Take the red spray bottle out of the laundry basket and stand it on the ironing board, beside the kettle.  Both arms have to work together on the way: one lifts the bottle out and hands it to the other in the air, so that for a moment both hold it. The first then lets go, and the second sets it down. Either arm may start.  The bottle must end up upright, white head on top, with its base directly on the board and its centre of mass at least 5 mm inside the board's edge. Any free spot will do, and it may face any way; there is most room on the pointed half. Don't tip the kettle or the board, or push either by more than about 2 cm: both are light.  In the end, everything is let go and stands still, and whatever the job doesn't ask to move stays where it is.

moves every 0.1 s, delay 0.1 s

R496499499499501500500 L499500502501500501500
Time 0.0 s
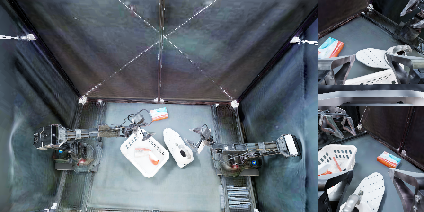C564 R544755333423538551443494418062 L496762343582551525456529585062

R492498498498501499500 L498501505502499502500
R482495494497502498500 L495501511504499505500
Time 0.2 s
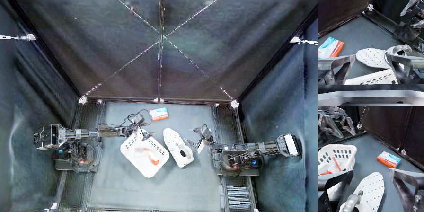C564 R544755333424539551442494419062 L495762343582552526455529585062

R473491490496502498500 L493501516506498507500
R461492481494503496500 L490501521506498510500
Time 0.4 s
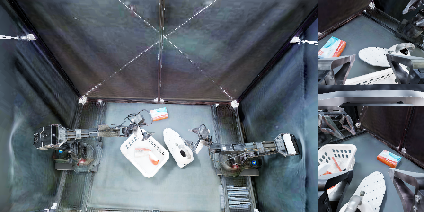C564 R541755332425542552441494420062 L494763344579554527454524586062

R455494476492505495500 L489500523506499512500
R450500466492506493500 L486501521505501514500
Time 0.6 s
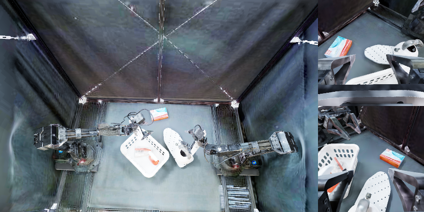C564 R535755330428546552439493421062 L492765347575558530453516587062

R448505459492506492500 L485502516504503515500
R451512452492506491500 L486502509501507515500
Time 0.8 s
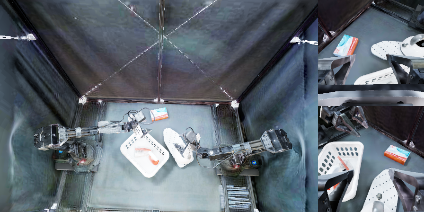C564 R526756324433553553435493424062 L489766351570564532453508588062

R456517447492506491500 L487501503499511515500
R465519447494505491500 L491498495497514512500
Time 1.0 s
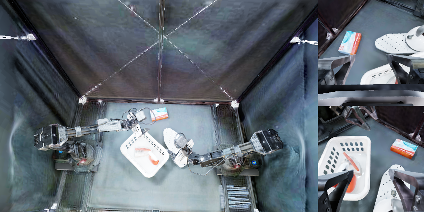C564 R517760316439560553432494427062 L486767352564571529458501591062

R471520448495504492500 L493496490495517510500
R479516457496503494500 L497491483494521507500
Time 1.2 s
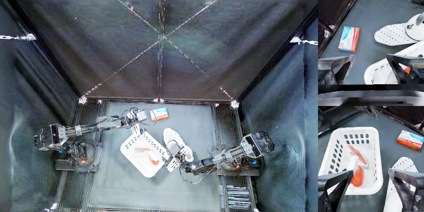C564 R511765307445565552429497430062 L484768351560577522467498595062

R485513463497503495500 L500488480494523504500
R490506474498502497500 L504482476493525499500
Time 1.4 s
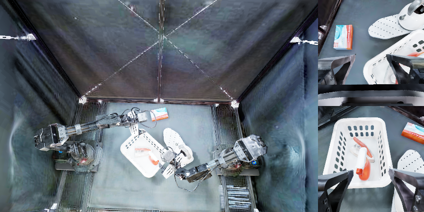C564 R508769300450569552428500431062 L483767347558581512482499598062

R492502480 L507477474493527495500
R495496489 L509471474494528491500
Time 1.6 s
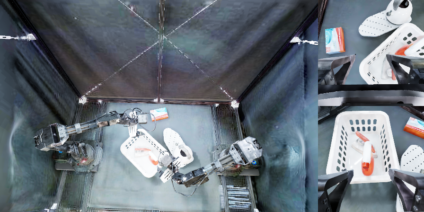C564 R507772296453571552427502432062 L483765343558581499499502600062

R496493494 L510467473494528488500
R497492496 L511465475495525486500
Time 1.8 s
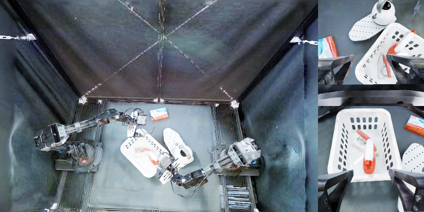C564 R506773295453571553427502432062 L484761338561578486518504598062

R497491496498500502500 L510464478496523484500
R497490496 L509467483497518485500
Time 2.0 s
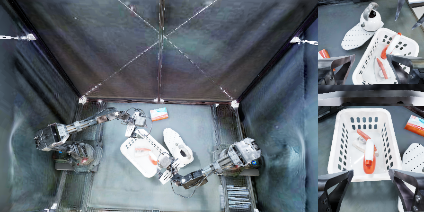C564 R506773295454571552427502432062 L485756333563573474534504594062

R497490497 L508470486498515487500
R496491497499500503500 L506476491499510490500
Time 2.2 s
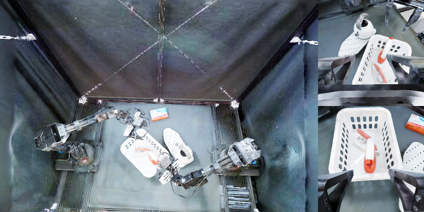C564 R506773295454572552426501432062 L486752330565568466545502589062

R496491498 L505481494499507492500
R497491498 L504488498499503495500
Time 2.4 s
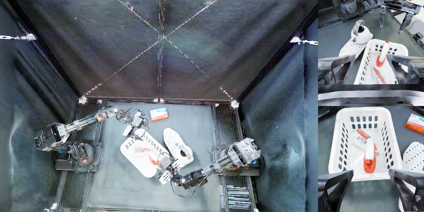C564 R506773295454572552426502433062 L487749328566565461550500587062

R496490498 L503491500499501496500
R496490498 L503492501
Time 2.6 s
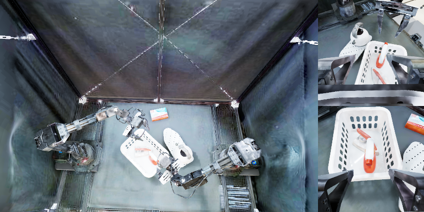C564 R506773295454572552426502433062 L487748328566563460552500586062

R496490498 L502493502
R497490498 L502494502
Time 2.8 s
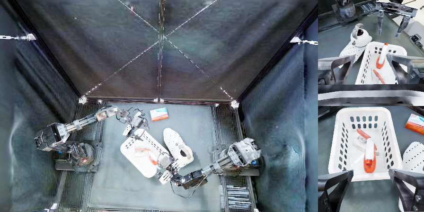C564 R506773295454572552426502433062 L487747328567563460552500586062

R497491498 L502494501
R498492498 L502494501
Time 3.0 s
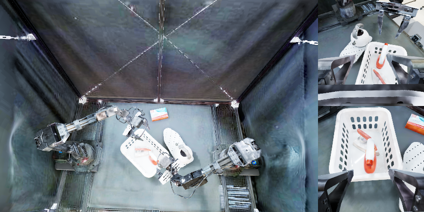C564 R506773295454572552426501433062 L487747328567562460551500586062

R498492498 L501494501
R498492498 L501494501
R498493498 L502494501
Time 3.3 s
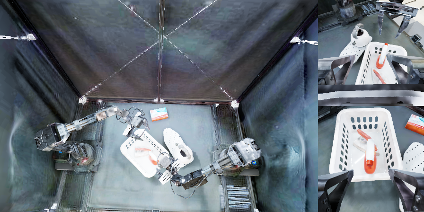C564 R506772295454572552426501433062 L487747328567562460551500586062

R499494499 L501494501
R499494499 L502494501
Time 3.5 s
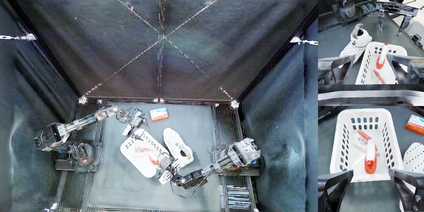C564 R506772295453572552426501433062 L487747328567562460551500586062

R499494499 L501494501
R499494498 L502494500
R500494499 L501494501
R499494499 L501494501
R499495499 L502494500
R500495499 L502494501
R500495500 L502494501
R500495500 L502494501
R500496500 L502494502
R500496500 L502494501
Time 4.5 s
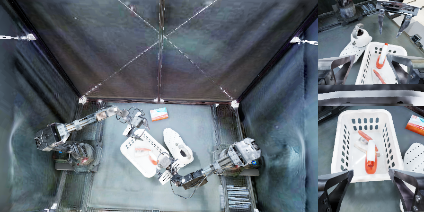C564 R506772294453571552426500433062 L487747328567562460552500586062

R500497499 L501495501
L501495500
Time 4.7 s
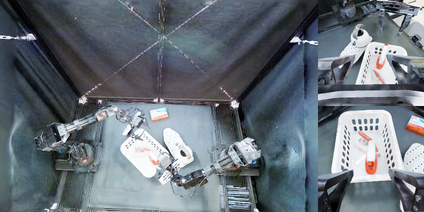C564 R506771294453571552426500433062 L487747328567562460551500586062

L501495501
L501495500
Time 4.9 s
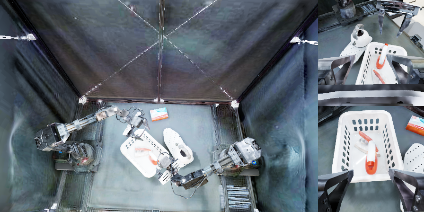C564 R506771294452571552426500432062 L487747328567562460552500586062

R497502503 L501495501
R495504505 L501495501
R489510511500501500500 L502495501
R484516517501503499500 L501495501
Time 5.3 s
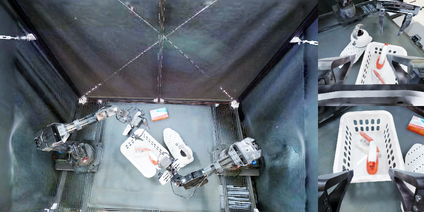C564 R505771294451571551427499432062 L487747328567562460552500586062

R480523525501504499500 L501495501
R479526527501504499500 L501495501
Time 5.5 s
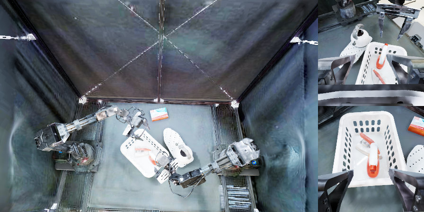C564 R502773297452571552426499433062 L487747328567562460551500586062

R480526525500503499500 L502495501
R483524523 L502495501
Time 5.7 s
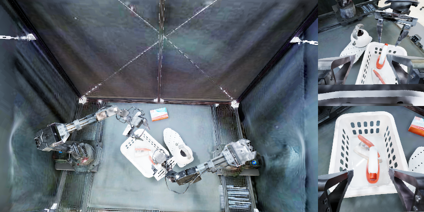C564 R499776301453571553425499434062 L487747328567562460551500586062

R487521518 L501496500
R490519515 L501497500
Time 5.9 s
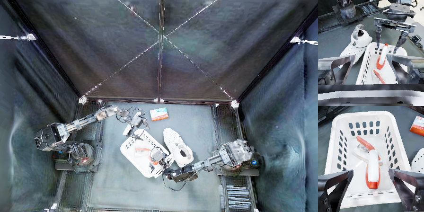C564 R496780304453571553424499435062 L487747328567562460551500586062

R493515511 L501497500
R496512509 L501497500
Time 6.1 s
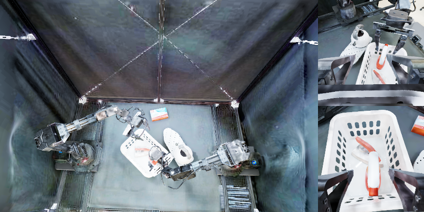C564 R494782305453571553424499435062 L487747328568562460551500586062

R498509507500502499460 L501497500
R499507506500502499460 L501496501
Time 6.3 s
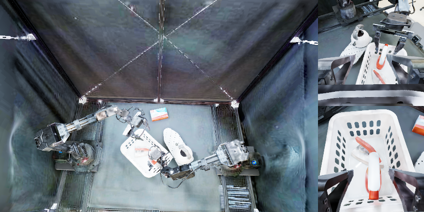C564 R494783306453571553424499435056 L487747328568562460551500586062

R499506506500501499460 L501497500
R500506506501501498470 L500498500
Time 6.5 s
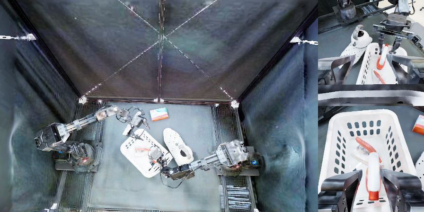C564 R494783306453571553424498435025 L487747328568562460552500586062

R500506506501501498482
R500507506501501498482 L500498500
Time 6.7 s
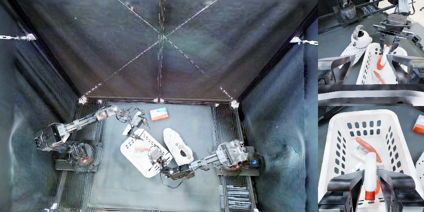C564 R493783306453571553424498435019 L487746328568561460552499586062

R500506506500501499482 L500498500
R500499506
R500493506 L500498500
R500476505
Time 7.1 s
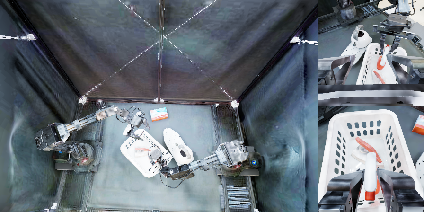C564 R493783306453571553424498435019 L487746328568561460552499586062

R499459506
R499441506 L500498501
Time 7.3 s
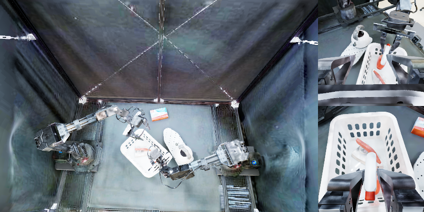C564 R493779306454571553424500435019 L487746328568561460552499586062

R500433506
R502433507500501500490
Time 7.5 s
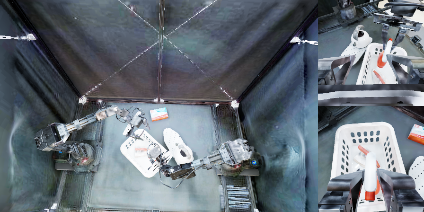C564 R493768306454571553424500435014 L487746328568561460552499586062

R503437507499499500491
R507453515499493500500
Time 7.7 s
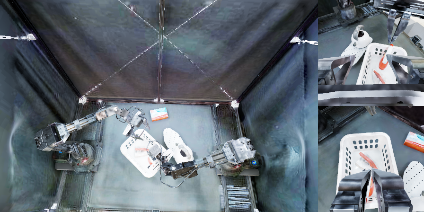C564 R493756306454571553425500434000 L487746328568561460552499586062

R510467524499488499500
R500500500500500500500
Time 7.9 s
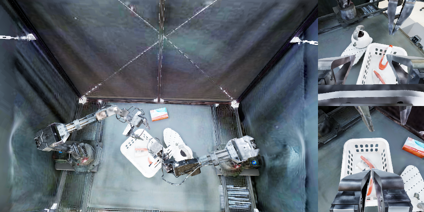C564 R494748308451571550429500430000 L487746328568561460552499586062

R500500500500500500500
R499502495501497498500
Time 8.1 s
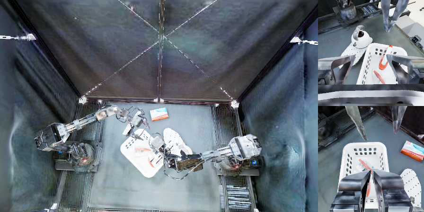C564 R495746310450571550429499430000 L487746328568561460552499586062

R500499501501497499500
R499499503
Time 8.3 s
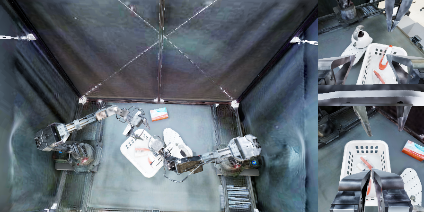C564 R495746309450571549430500428000 L487746328568561460552499586062

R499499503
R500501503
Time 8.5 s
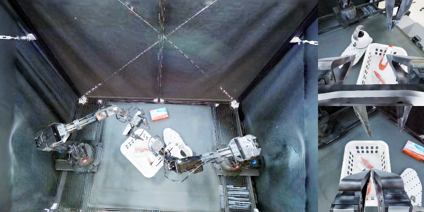C564 R495746308449571549431500428000 L487746328568561460552499586062

R499500504
R500503501500500500540
R501507499500501500540
R503516493499501499540
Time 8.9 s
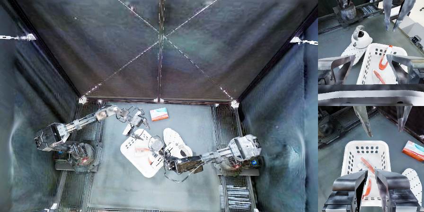C564 R495746309449571549430500428020 L487746328568561460552499586062

R505525488499501498532
R507532480500501499518
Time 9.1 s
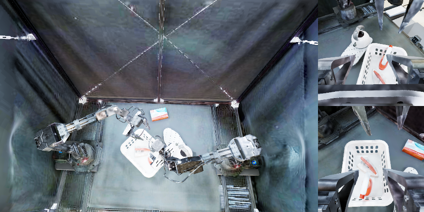C564 R495747308450571550429499430048 L487746328568561460552499586062

R508538477500501498507
R507535481
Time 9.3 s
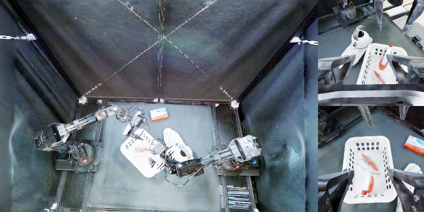C564 R497751304450571550428497431060 L487746328568561460552499586062

R508534483501500497500
R509534486502501497500
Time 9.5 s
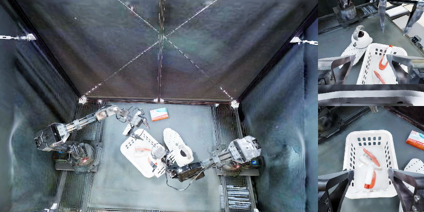C564 R498756301450571550428497431060 L487746328568561460552499586062

R509533485502501497500
R507528489501500497500
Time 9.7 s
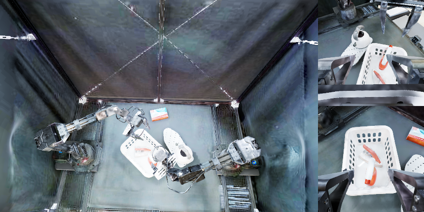C564 R499760298451571550427497432060 L487746328568561460552499586062

R506524492501500498500
R507522494
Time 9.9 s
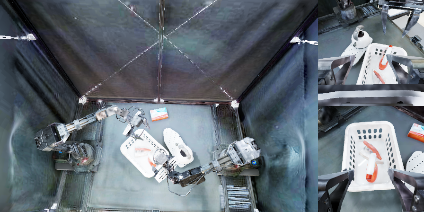C564 R500763296451571550426497432060 L487746328568561460552499586062

R506520495
R505519495502500497500
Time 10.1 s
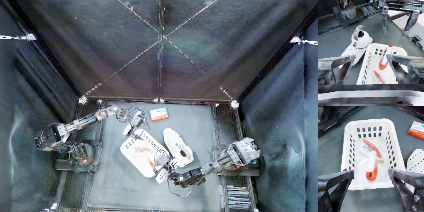C564 R501765295451571551426497433060 L487746328568561460552499586062

R505519496502500497500
R505517497501500497500
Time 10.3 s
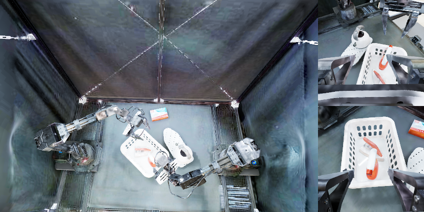C564 R501766294451571551426497433060 L487746328568561460552499586062

R505516497
R505517498
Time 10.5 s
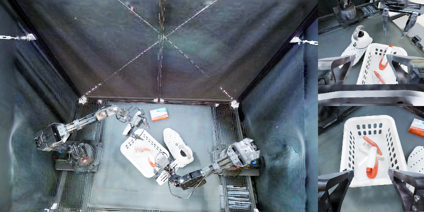C564 R502767293451571551426497433060 L487746328568561460552499586062

R505517497502500497500
R504514498
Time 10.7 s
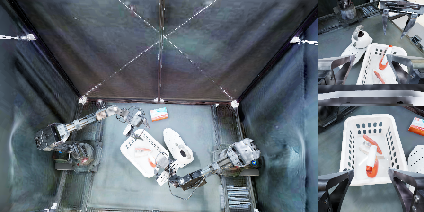C564 R502768293451571551426497433060 L487746328568561460552499586062

R504512500502500497500
R503511501
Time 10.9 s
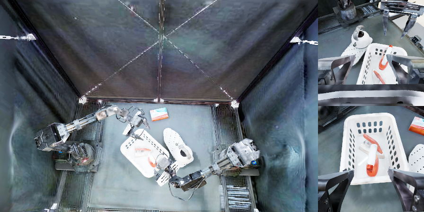C564 R502769292451571551426497433060 L487746328568561460552499586062

R503511501
R503511501
R503511501
R503511502
R503511501
R502511501
R502510501
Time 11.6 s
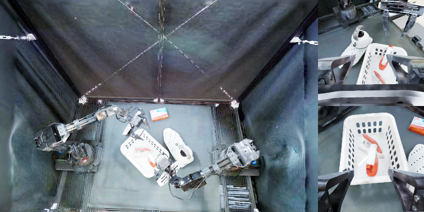C564 R503769292451571552425497433060 L487746328568561460552499586062

R502508501
R502507501
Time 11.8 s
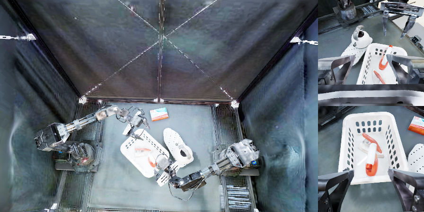C564 R503770292452571552425498433060 L487746328568561460552499586062

R502507500
R502507501
R502507501
R502507501
R502506501
R502507500
R502507500
R502507500
R502507501
R502506501
R501504501
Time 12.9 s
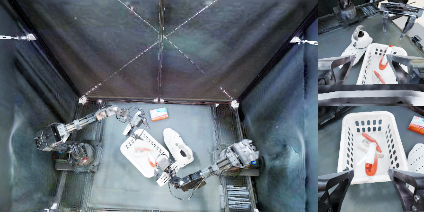C564 R503770292452571552426499433060 L487746328568561460552499586062

R501503501
R501503501
